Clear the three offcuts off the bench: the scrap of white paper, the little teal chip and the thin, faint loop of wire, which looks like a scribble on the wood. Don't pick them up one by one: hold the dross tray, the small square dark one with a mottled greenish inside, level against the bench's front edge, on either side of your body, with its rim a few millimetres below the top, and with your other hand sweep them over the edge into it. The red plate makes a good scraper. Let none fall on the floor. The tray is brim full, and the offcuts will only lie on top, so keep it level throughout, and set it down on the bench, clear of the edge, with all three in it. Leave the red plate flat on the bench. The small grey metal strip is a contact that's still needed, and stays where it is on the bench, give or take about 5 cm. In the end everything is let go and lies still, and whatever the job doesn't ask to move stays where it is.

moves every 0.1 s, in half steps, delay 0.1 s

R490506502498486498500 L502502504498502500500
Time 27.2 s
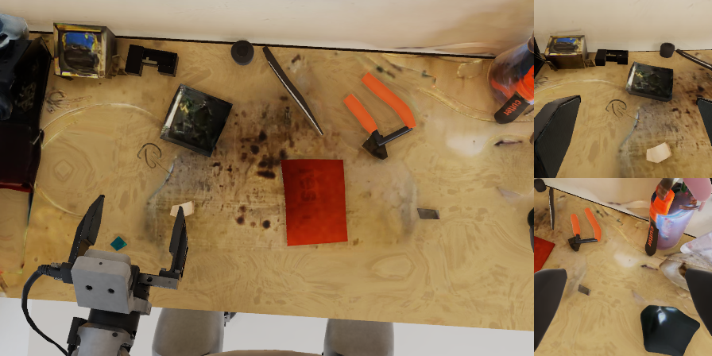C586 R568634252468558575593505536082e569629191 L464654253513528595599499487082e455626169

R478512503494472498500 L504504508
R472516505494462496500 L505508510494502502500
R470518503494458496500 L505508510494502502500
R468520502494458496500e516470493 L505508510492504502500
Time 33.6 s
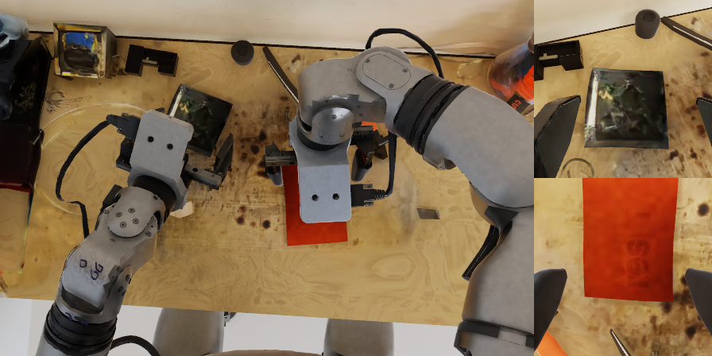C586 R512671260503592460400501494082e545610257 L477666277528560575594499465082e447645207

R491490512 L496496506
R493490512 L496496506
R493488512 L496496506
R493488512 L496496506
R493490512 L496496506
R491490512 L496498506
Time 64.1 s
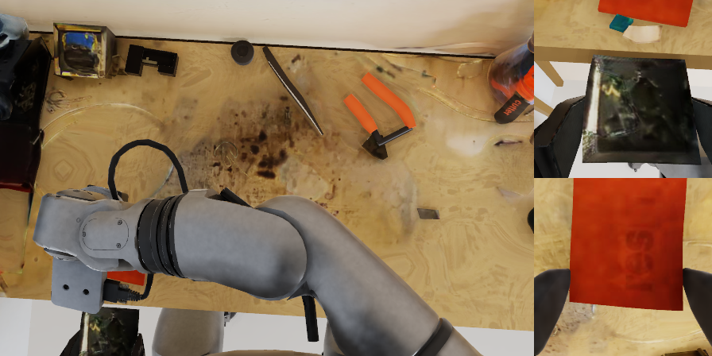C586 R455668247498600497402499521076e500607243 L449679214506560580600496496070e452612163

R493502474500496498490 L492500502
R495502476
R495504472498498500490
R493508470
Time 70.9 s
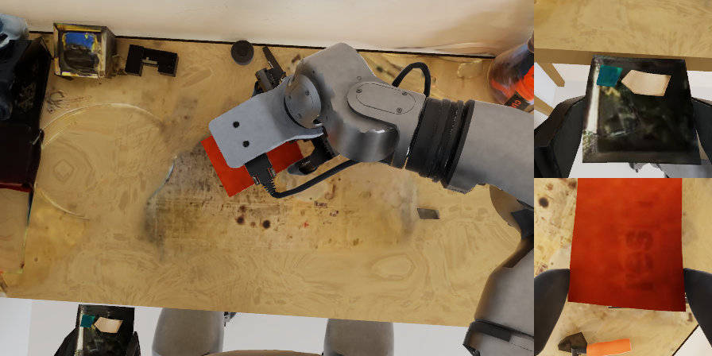C586 R501662273473595487454500589076e549606256 L448679214505560580600496496070e452612163

R517498511505502486490
R515498511505504488490
R513498511504504490490
R513498511504504490490
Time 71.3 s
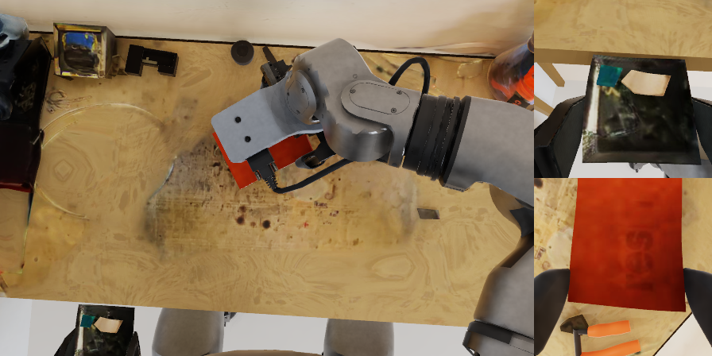C586 R503661275480597490455500589076e548604257 L448679214505560580600496496070e452612163

R512498509504502490490
R512498509504502492490
R510498508504502492490
R510498506502502494490
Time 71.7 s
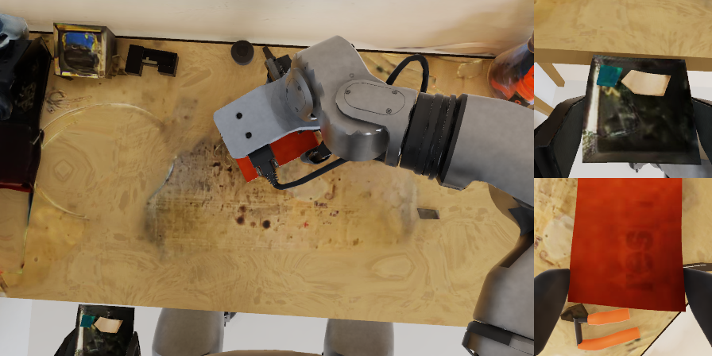C586 R505661276484598492456500590076e548603257 L448679214505560580600496496070e452612163

R510498506502502494490
R508498506
R508498506502502494490
R508498506502502494490
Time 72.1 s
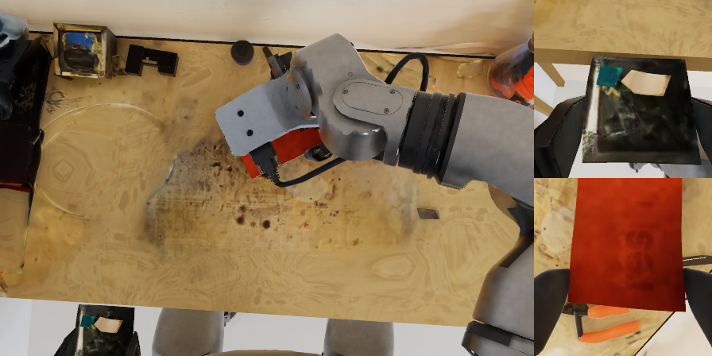C586 R506660277487599493457501590076e547603257 L448679214505560580600496496070e452612163

R508498506504502494490
R508498506504502494490
R508498506502502494490
R506498506502500494490
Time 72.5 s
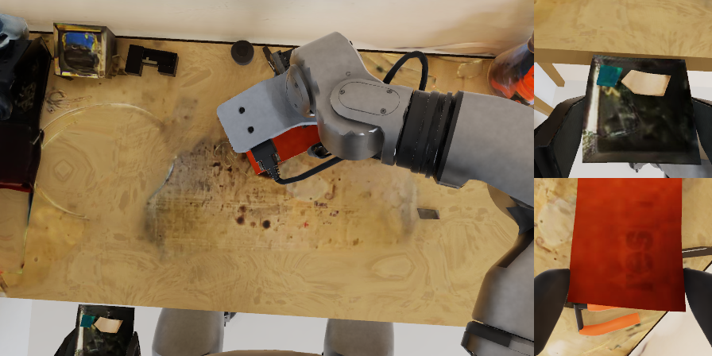C586 R507660278490599495458500591076e547602258 L448679214505560580600496496070e452612163

R508498506
R508498508504502494490
R508498506
R506498504
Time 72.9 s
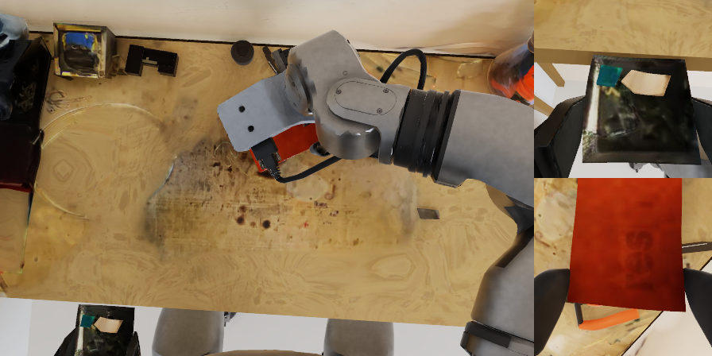C586 R508660279493600497458500591076e546601258 L448679214505560580600496496070e452612163

R504500502
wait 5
R500510506500496500490
R498522510500492500490
R496530510500490500490
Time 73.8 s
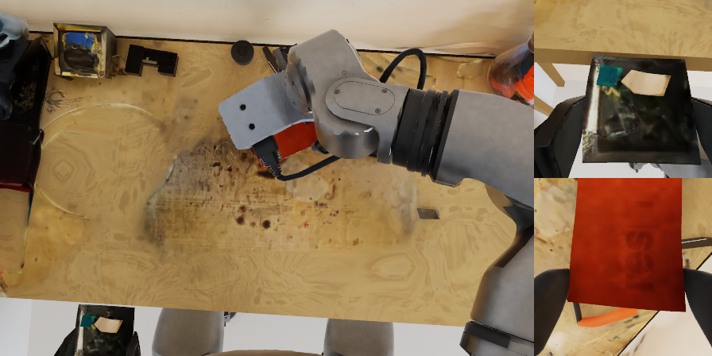C586 R508661280494600497457500590076e546602258 L448679214505560580600496496070e452612163

R496532504500492500490
R496528504
R490524498
R484520491
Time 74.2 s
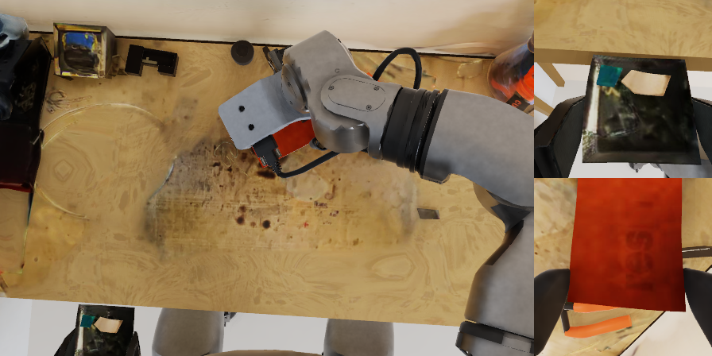C586 R507666281494600497454500589076e544605258 L448679214505560580600496496070e452612163

R479514487498498500490
R475510485
R473510483498496500490
R473508481
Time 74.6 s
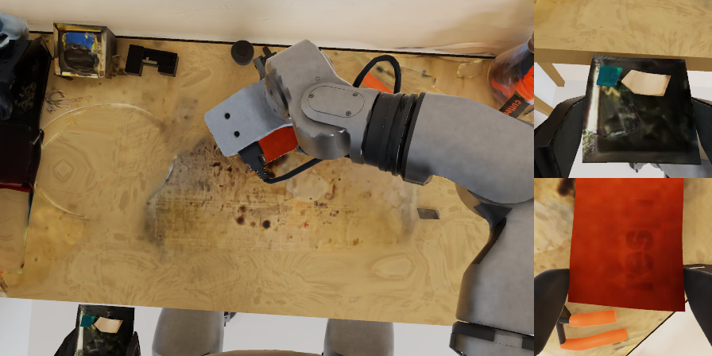C586 R503667279494600497453500588076e540606258 L448679214505560580600496496070e452612163

R471506483498494500490
R469504482498494500490
R469504482498492500490
R471504487500494500490
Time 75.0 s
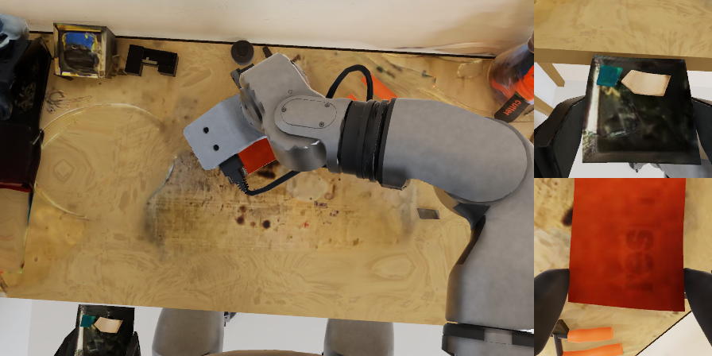C586 R497668276494600497449500586076e536607259 L448679214505560580600496496070e452612163

R471504487500494498490
R473502487500494498490
R473502487500492498490
R473504487500492500490
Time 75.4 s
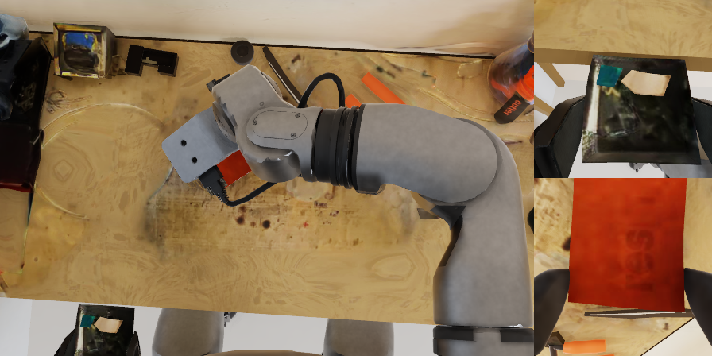C586 R492668274495600497445500584076e531607259 L448679214505560580600496496070e452612163

R473504487500490500490
R473504485500490498490
R471504485500488498490
R471504485500490498490
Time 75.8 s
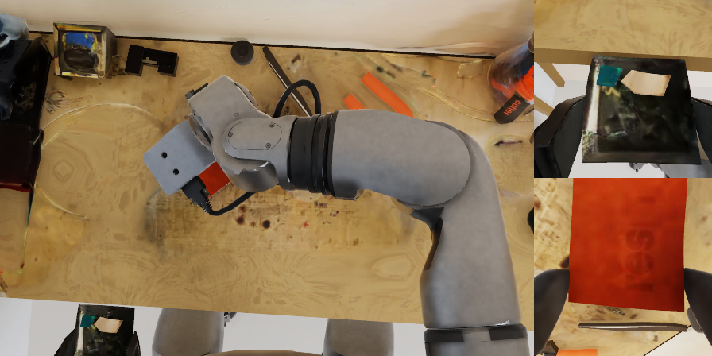C586 R486668271495600497440499580076e527608258 L448679214505560580600496496070e452612163

R473504487500490500490
R473504485500488500490
R473502485500486500490
R473504485500484498490
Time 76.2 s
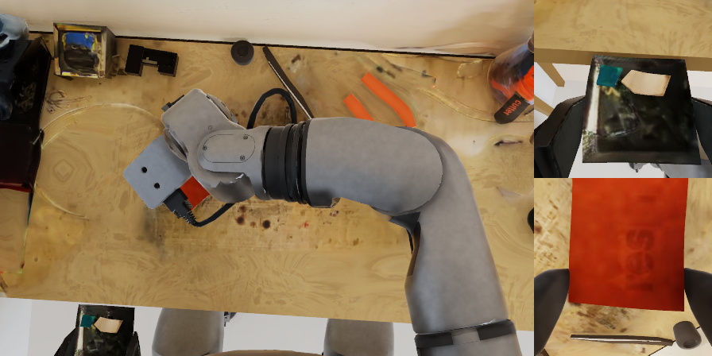C586 R481669269495600498435499576076e522608257 L448679214505560580600496496070e452612163

R473504485500486498490
R473504485500486498490
R473504485500486498490
R473504485500484498490
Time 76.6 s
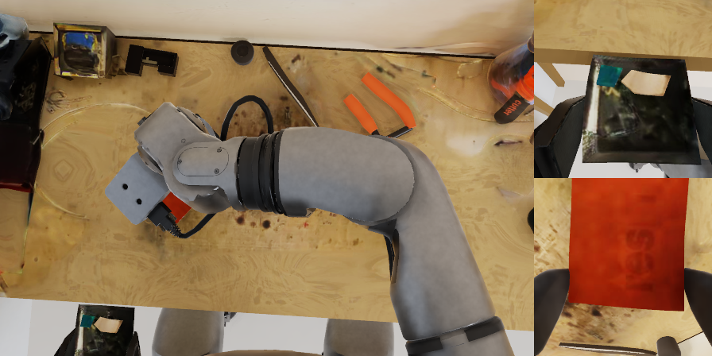C586 R476669266496600498428499570076e517608255 L448679214505560580600496496070e452612163

R475504485500482498490
R475504483500480498490
R475504483500480498490
R475504483500482500490
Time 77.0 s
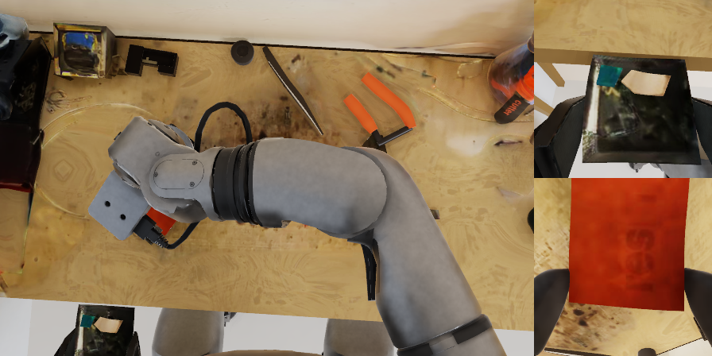C586 R470669263497600498421499561076e513609253 L448679214505560580600496496070e452612163

R475504483500482500490
R477504483500480498490
R479504483500480498490
R481506485500482498490
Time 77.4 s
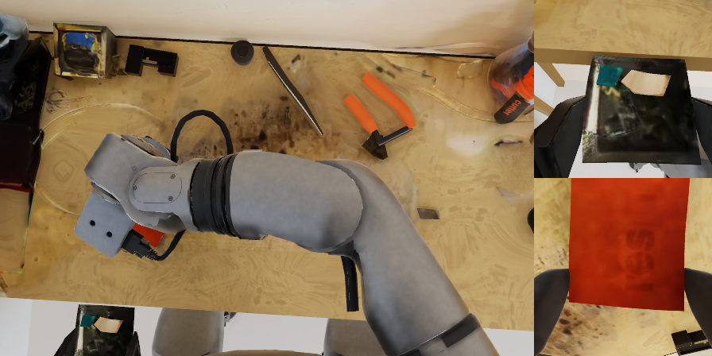C586 R466669260497600498414499552076e509609251 L448679214505560580600496496070e452612163

R485506487498486498490
R487504487498486498490
R489504487500486498490
R489504487500486498490
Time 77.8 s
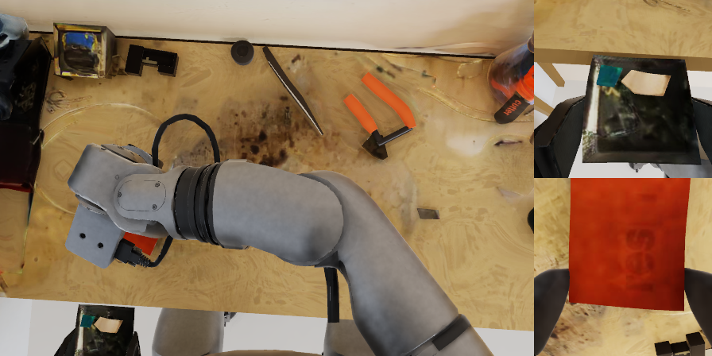C586 R462669258498600498410499544076e506609248 L448679214505560580600496496070e452612163

R491504490500488498490
R493504490500490498490
R495504490500490498490
R495504490500492498490
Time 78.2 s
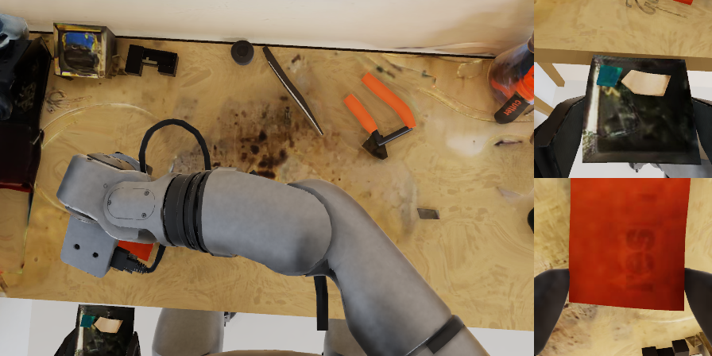C586 R460669257498600498408499538076e504609247 L448679214505560580600496496070e452612163

R494506492498492498490
R494506492498492500490
R496506492500492500490
R498504494
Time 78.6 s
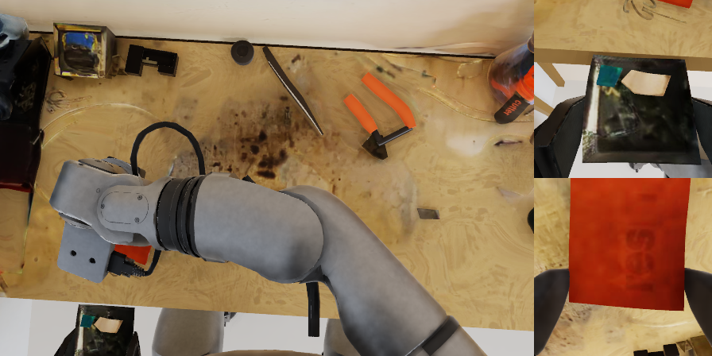C586 R459669256498600498406499535076e503609246 L448679214505560580600496496070e452612163

R498504492500494498490
R496506490498494498490
R496506490498494498490
R498506494500494498490
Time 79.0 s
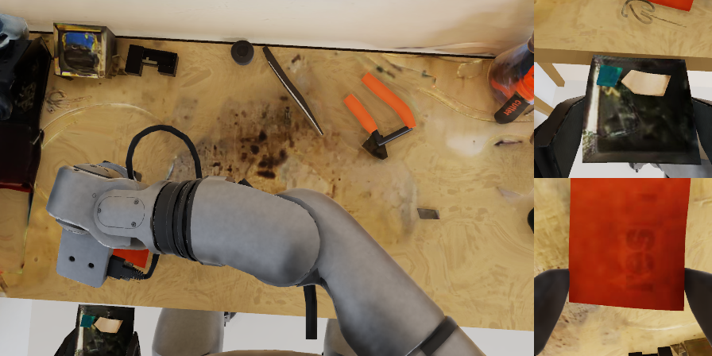C586 R458669255498600498405499532076e502609245 L448679214505560580600496496070e452612163

R498506492500494498490
R496506490500492498490
R496506490498492498490
R496506490498492498490
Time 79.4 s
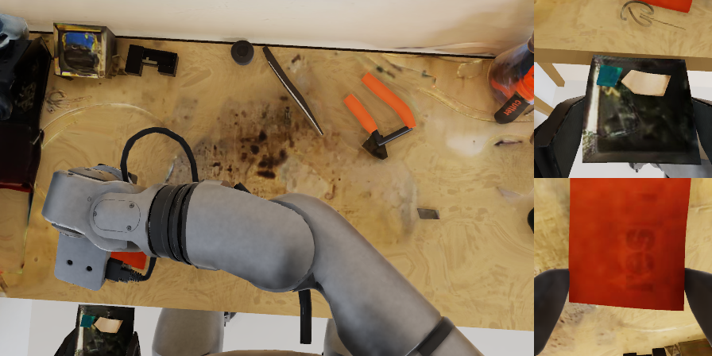C586 R457669254498600499404499528076e501609244 L448679214505560580600496496070e452612163

R498504494
R502504496
R502504496
R502504496
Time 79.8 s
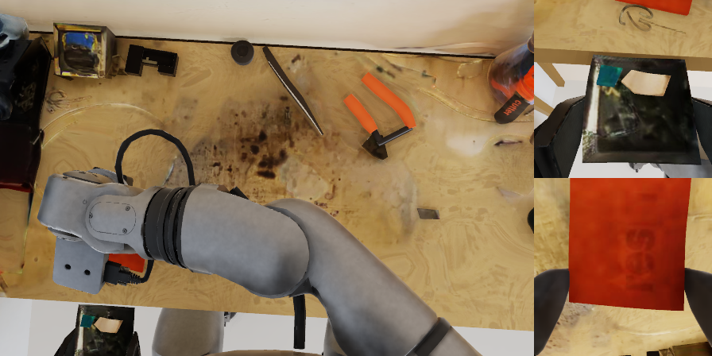C586 R456669253498600498404499527076e501609243 L448679214505560580600496496070e452612163

R502504496
R504504498
R504504496
R502504496
R502506496
R502504498
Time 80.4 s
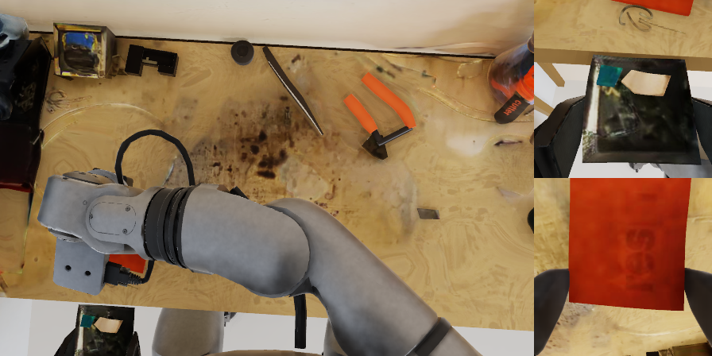C586 R456669253498600498403499526076e501609243 L448679214505560580600496496070e452612163

R504504498
R504506498
R504506498
R502504498
R502504496
R502506498 L502502500
R500510500 L506502500
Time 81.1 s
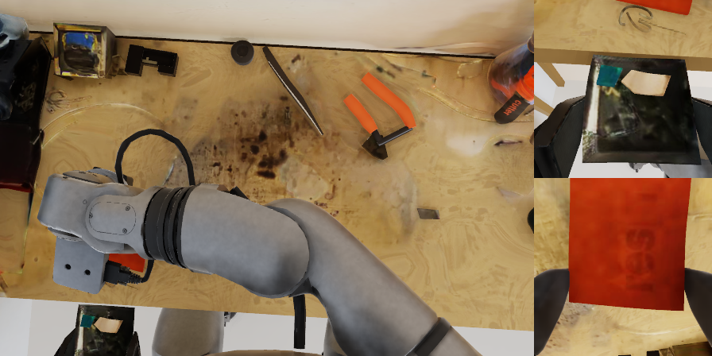C586 R456669253498600499404499526076e500610243 L448679214505560580600496496070e452612163

R496508490498496498490 L508500500
R493506478 L508500500
R492504468498494498490 L506500500
R492504466500494500490
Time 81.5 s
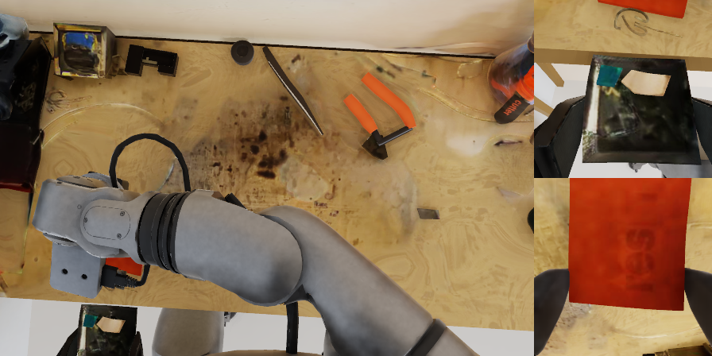C586 R455669251499600499403499524076e499610241 L449679214506560580600496496070e452612163

R492504466
R492504464498494500490
R492504466498494498490
R492508466498494500490
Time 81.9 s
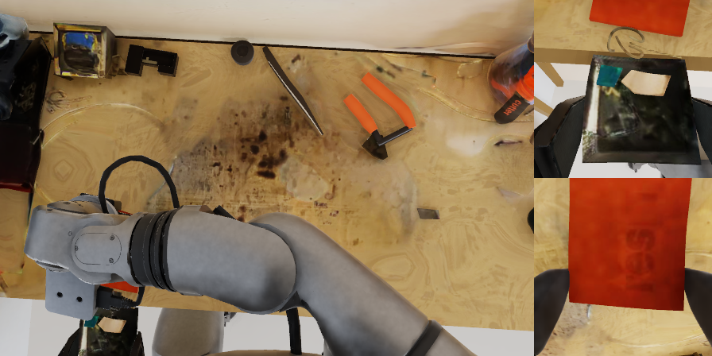C586 R453669246499600499402499521076e498610240 L450679214506560580600496496070e452612163

R492512466498494500490
R492512468
R492512466498494498490
R497510478
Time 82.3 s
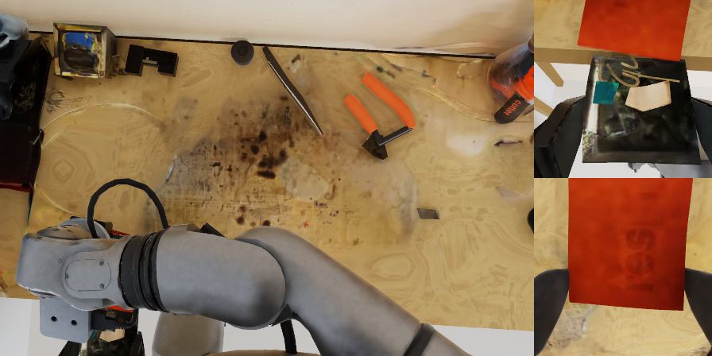C586 R451670240499600499401499517076e496610237 L450679214505560580600496496070e452612163

R502508490
R504508494
R506498494
R506490494
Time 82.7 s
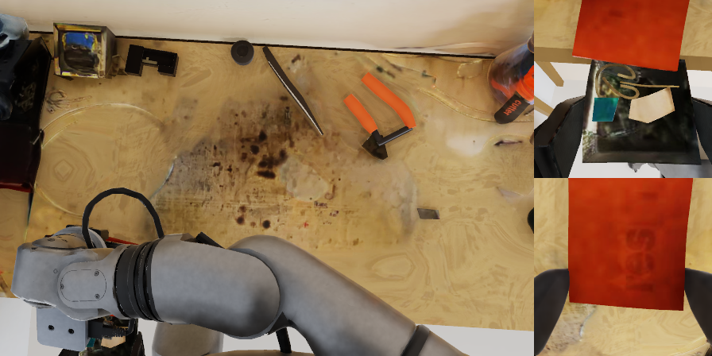C586 R451670240499600499401499517076e496610237 L450679214505560580600496497070e452612163

R506486494
R510490493492500500490
R514494495490500502490
R516496493490498502490
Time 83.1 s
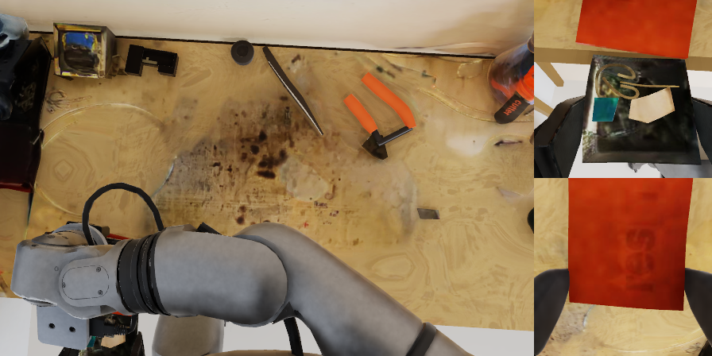C586 R452667241499600499401499517076e497608239 L450679214505560580600496497070e452612163

R513498489490498500490
R513500487490498500490
R512500491490500500490
R512500493490500500490
